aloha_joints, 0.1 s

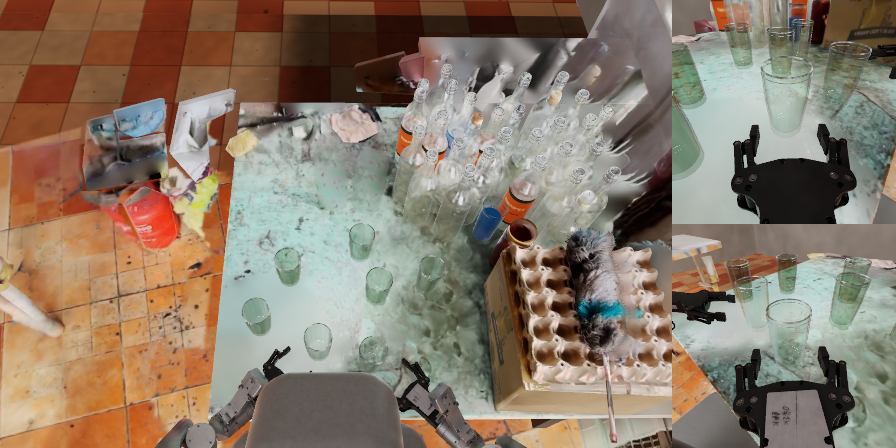R joints -37 53 -27 -102 23 -37 5, 256 -153 87, 72 67 -16, 68 -73 1, 70. L joints 27 33 25 -94 -14 -26 -19, 295 70 57, 66 -73 -15, -74 -67 0, 69. Camera -32 4 1272, 50 -2 -87, -2 -100 2
[0.471, 0.580, 0.442, -1.641, -0.247, -0.450, -0.338, 0.99, -0.649, 0.930, -0.474, -1.775, 0.407, -0.638, 0.079, 1.00]

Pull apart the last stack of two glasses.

done
